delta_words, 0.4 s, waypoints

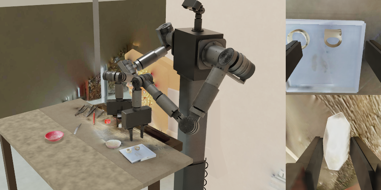R -138 845 1795, 0 100 0, -100 0 -8, 23. L -33 786 1519, -1 100 2, 85 0 52, 56. Camera 859, 0 34 94, 100 0 0

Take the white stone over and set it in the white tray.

R left 8 up 58 near 2 cw 7 close 12 L left 33 up 25 away 65 tipaway 20 cw 3 tipleft 11 open 17
